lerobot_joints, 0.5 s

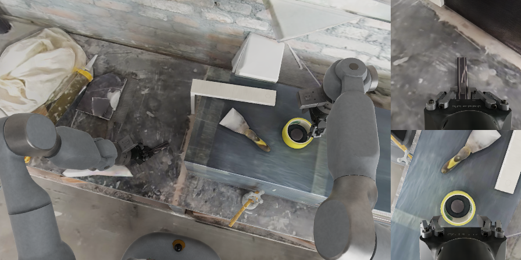R joints -110 -71 44 64 61 17 -74, 570 -324 342, 0 0 -100, 94 34 0, 71. L joints 133 65 -35 -107 -114 -13 0, 455 166 12, 34 -37 -87, -74 -68 0, 22. Camera 177 -73 1327, 29 7 -95, 22 -97 0
{"right_j1.pos": -110.1, "right_j2.pos": -71.5, "right_j3.pos": 44.0, "right_j4.pos": 64.1, "right_j5.pos": 60.7, "right_j6.pos": 17.1, "right_j7.pos": -74.5, "right_grip.pos": 70, "left_j1.pos": 133.5, "left_j2.pos": 65.1, "left_j3.pos": -35.3, "left_j4.pos": -106.8, "left_j5.pos": -113.6, "left_j6.pos": -12.8, "left_j7.pos": -0.3, "left_grip.pos": 21}

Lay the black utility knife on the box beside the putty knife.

{"right_j1.pos": -110.1, "right_j2.pos": -71.5, "right_j3.pos": 44.0, "right_j4.pos": 64.1, "right_j5.pos": 60.7, "right_j6.pos": 17.1, "right_j7.pos": -74.5, "right_grip.pos": 71, "left_j1.pos": 117.0, "left_j2.pos": 64.8, "left_j3.pos": -31.5, "left_j4.pos": -111.0, "left_j5.pos": -109.2, "left_j6.pos": -6.8, "left_j7.pos": 11.5, "left_grip.pos": 0}
